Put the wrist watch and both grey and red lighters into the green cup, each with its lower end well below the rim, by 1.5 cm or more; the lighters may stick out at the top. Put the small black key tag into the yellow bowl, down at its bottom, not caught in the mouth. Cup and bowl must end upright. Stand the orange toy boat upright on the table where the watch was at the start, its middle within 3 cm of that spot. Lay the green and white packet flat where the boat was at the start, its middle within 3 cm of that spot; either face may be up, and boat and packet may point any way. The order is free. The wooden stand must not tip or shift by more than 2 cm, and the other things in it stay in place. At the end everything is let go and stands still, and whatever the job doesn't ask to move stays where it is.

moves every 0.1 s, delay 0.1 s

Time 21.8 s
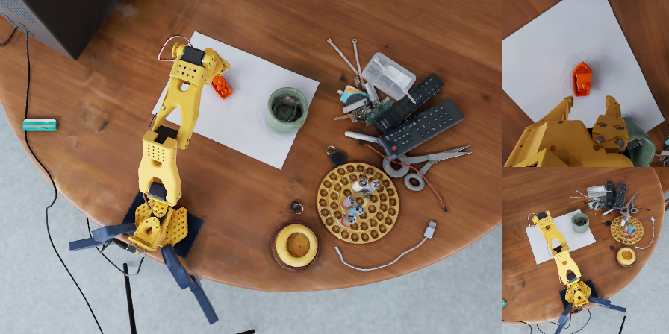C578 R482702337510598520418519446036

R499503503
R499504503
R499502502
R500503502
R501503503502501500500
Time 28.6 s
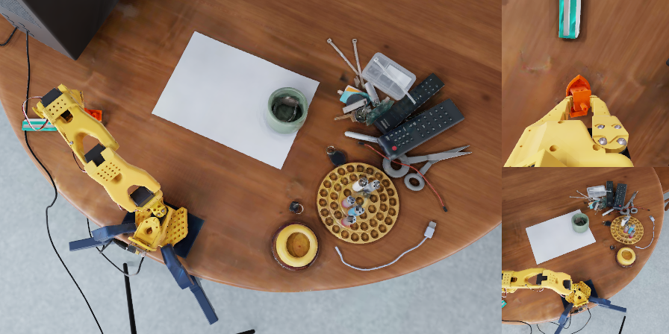C578 R413712323490598519506520402018

R500504499
R499506501501499500490
R499504501
hold
hold
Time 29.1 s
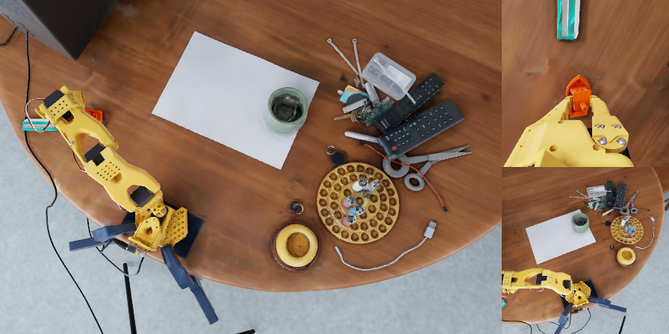C578 R413714324489597520506520402018

hold
R499500498500499500514
R499499496500499500514
R499499496500499500511
R500499497
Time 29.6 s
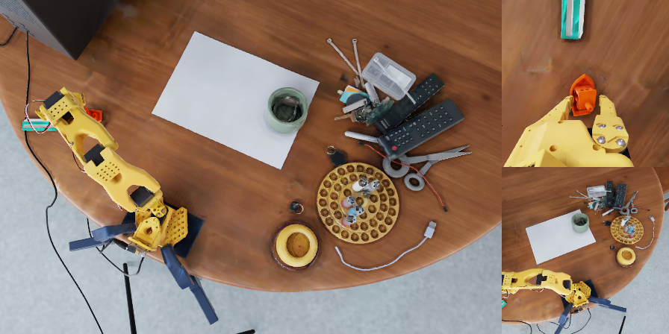C578 R413715322490598518507519402030

R502482495
R503464494
R501475497
R498491501502500502500
R499497500
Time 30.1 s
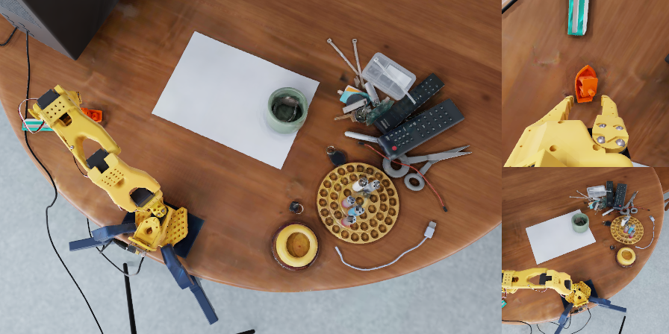C578 R414707320491598518508519402031

R500498500
hold
R499497500
R499497500
R499497500
R499497500
R499497501
R499497501
R499497500
R499498500
R499498500
R500498500
R500498500
R499497500
R499497500
R499497501
R499497500
R499497500
R499498500
R499498500
R499497500
R499497500
R486495500502500503500
R473492500502500505500
R470493500502500505509
R471494499502501505509
R472498497501501506506
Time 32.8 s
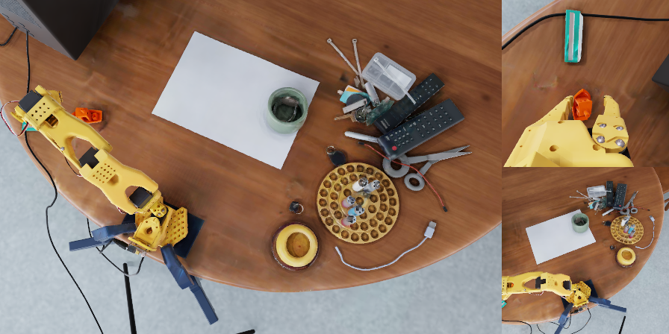C578 R404704320484596521506523403036

R473501497502501506500
R476505496502501506500
R479507496502500506500
R483507497502500506500
R486504498502500506500
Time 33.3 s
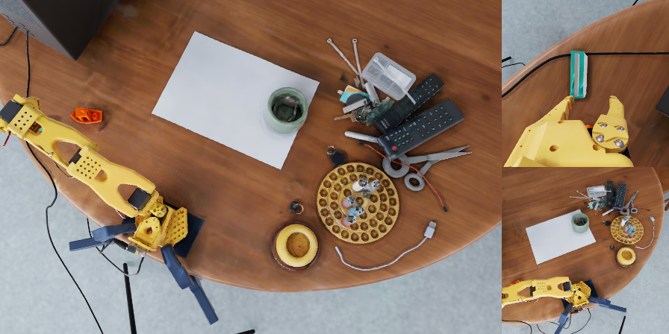C578 R392707318476594523503524403040

R489504497501500504500
R491504497
R495504499
R498503500
R500505500
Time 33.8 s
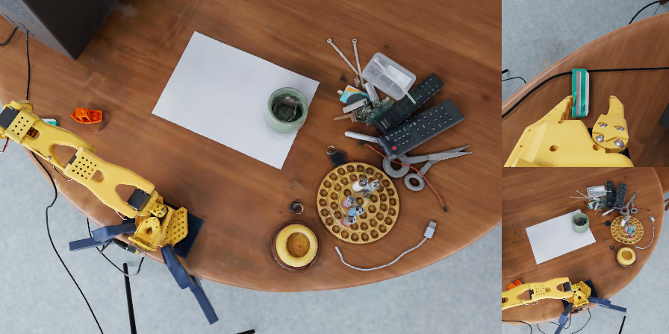C578 R387710318471592525501526403040

R501506499498501498500
R502504500498501497500
hold
hold
hold
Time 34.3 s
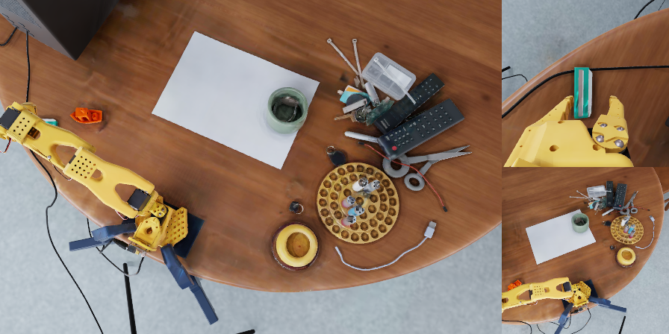C578 R388713317473593523501524403040

hold
hold
hold
hold
R500509500
R500517500499500498500
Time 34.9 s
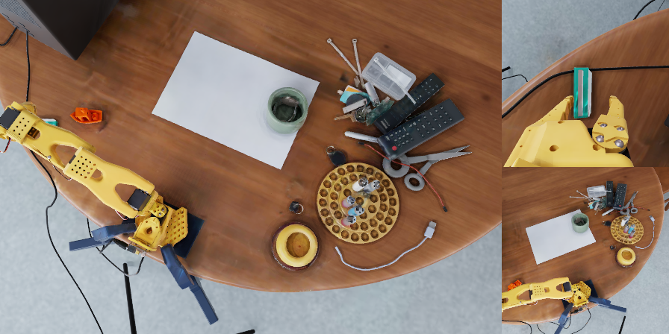C578 R388712318473593523501525403040

R501517500
R500514500
R499508499
R499508498
R500503504500501500487
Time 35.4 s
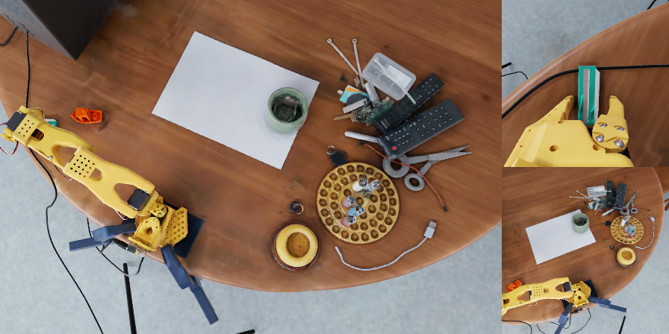C578 R388720318476595522502523403040

R501497510500503501487
R502498508500503501465
R501498504501501501472
R500499501500500500479
R501500500500500500479
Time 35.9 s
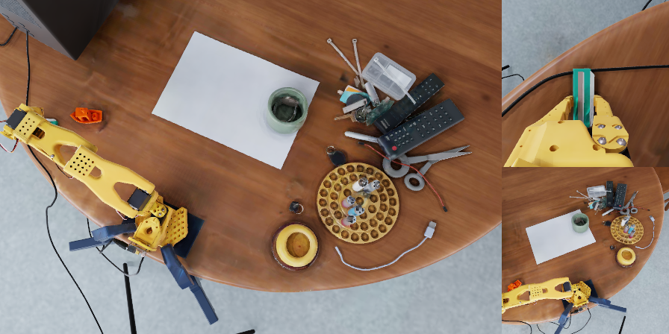C578 R388720319475594523500523403023

R500499501500501501479
R501487500501501501490
R500469500503500505490
R500477500503500504490
R501496500
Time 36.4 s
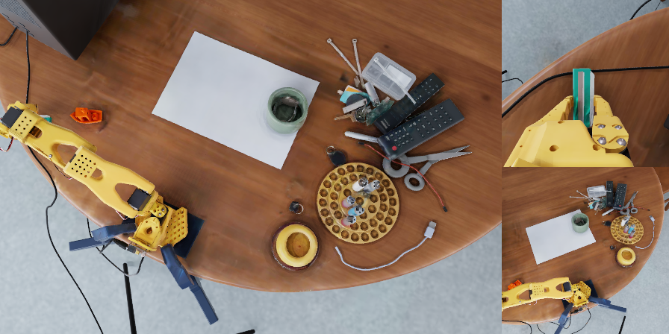C578 R387712319470592526499527404023

R501502500
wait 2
R511491511501506501490
R522481522502511502490
R526479525502513503490
R525484521501512502490
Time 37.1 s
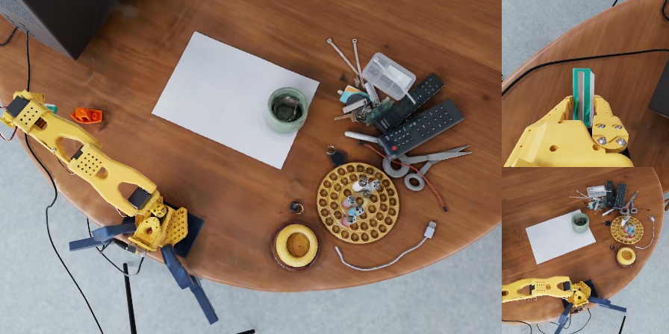C578 R393707325471591530489528404023

R526486521501512501490
R516490513501507501490
R518494512500507500490
R526493516500511500490
R532493520500514501490
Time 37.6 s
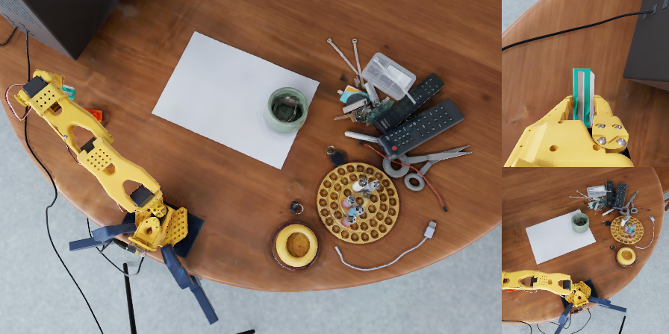C578 R404703334476591534472528408023

R518496510500507500490
R520499508499508500490
R529498512499511500490
R535499515499514500490
R533499512499513500490
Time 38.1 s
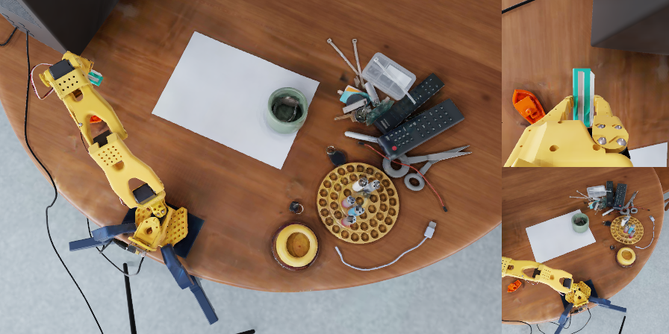C578 R418702341484592537455527415023

R534499510499513500490
R534498509499513500490
R534499506499513500490
R535498505499513500490
R534499504499513500490
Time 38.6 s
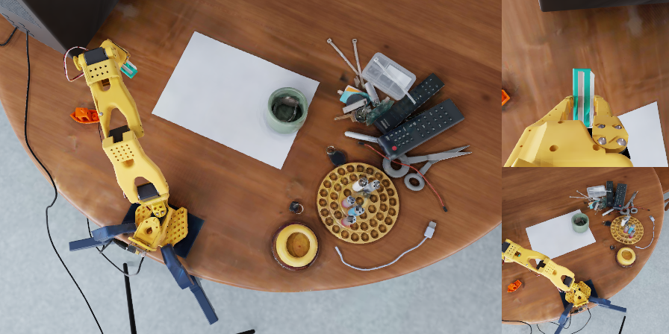C578 R436702346493593537436525427023

R534499501499513500490
R535499499499513500490
R534499499499513500490
R533499497499513500490
R534500496500513500490
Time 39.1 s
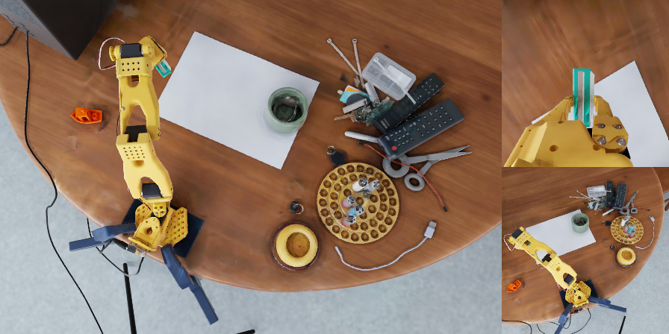C578 R454702347502593536421523443023

R533500495500512500490
R531505492499512500490
R531509491500513501490
R532512489500513501490
R528515489500512500490
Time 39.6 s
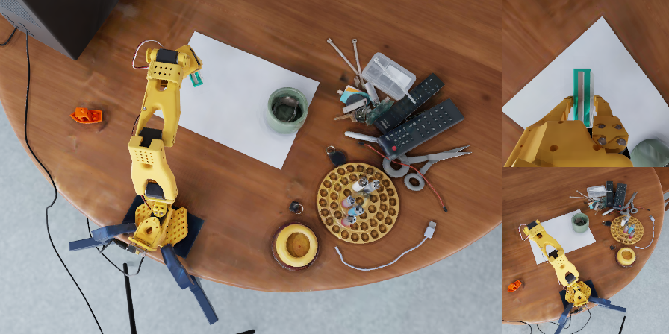C578 R472705343509595531410521463023

R523517489500510500490
R518515491500508500490
R515512492500506500490
R510509494500504500490
R505509498
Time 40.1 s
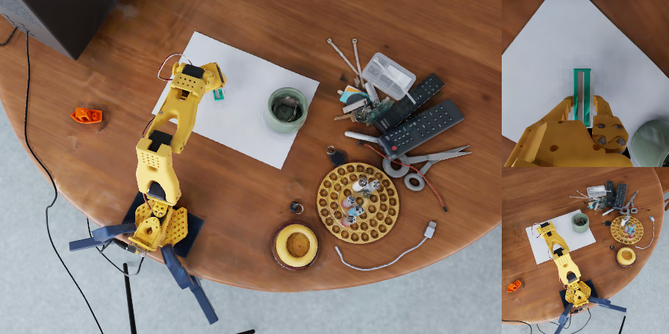C578 R482713338513595530405520477023

R502510501
R502509501
R501510499498501501490
R501508500
R502505501
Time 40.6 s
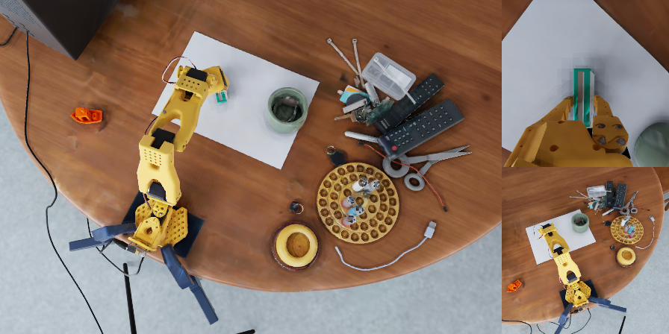C578 R483717339513595529405520477023

R501504502
R501505503502500499490
R501503503
hold
hold
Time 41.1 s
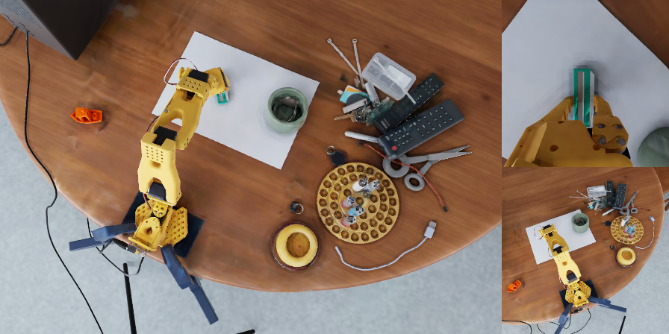C578 R483719339513594530405520477023

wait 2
R497500501500499500514
R495499502500497500512
R495499501500498500510
R496499500
R496491496
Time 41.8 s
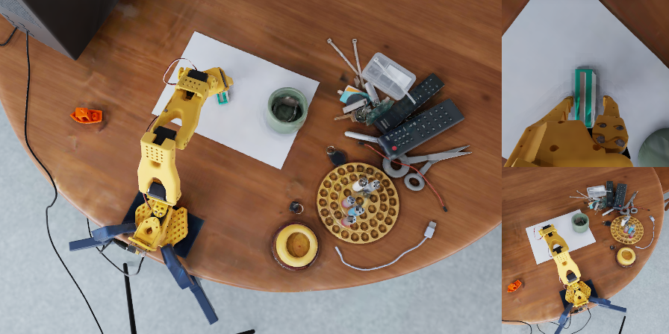C578 R483719340513594530405520477033

R495483494
R497478494
R497479492
R498488495
R499497498
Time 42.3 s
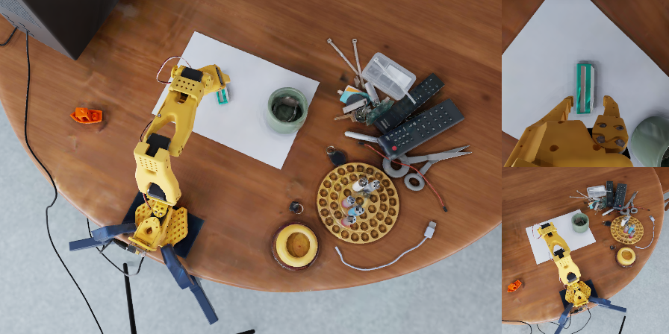C578 R481711338513594532405521477034

R499500498
R499500498
hold
hold
hold
hold
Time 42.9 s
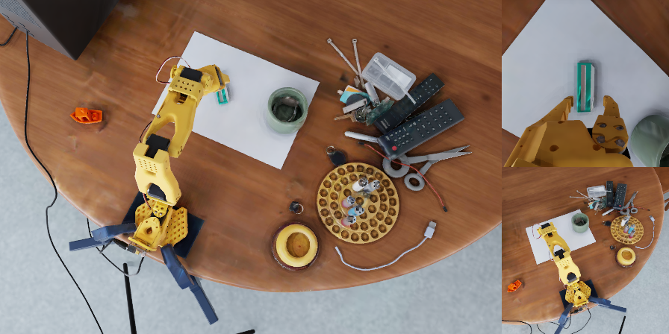C578 R481711337513594531405521477034

hold
hold
R513493497500497497500
R526485494500494494500
R529484494501495493500
